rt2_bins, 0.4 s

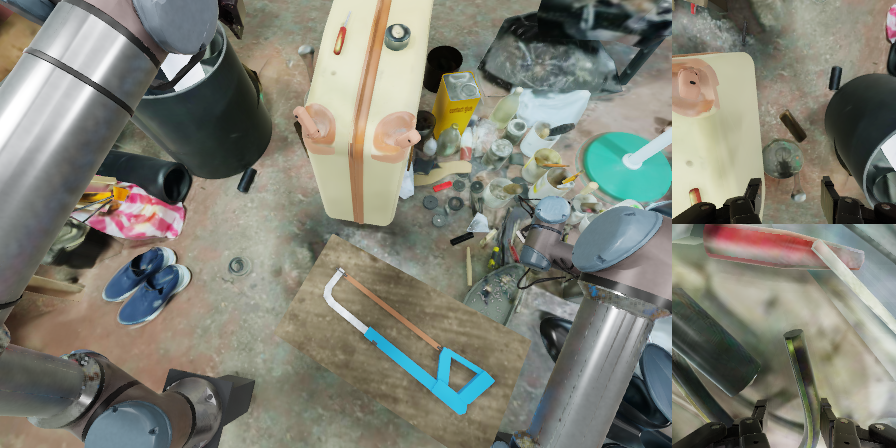R 660 -527 22, 11 -40 -91, 86 49 -11, 44. L 692 346 728, 34 -2 -94, 7 100 0, 50. Camera 228 31 1129, 31 13 -94, 17 -98 -8

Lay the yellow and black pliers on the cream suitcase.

0 128 128 128 128 128 128 243 128 128 128 128 128 128 109
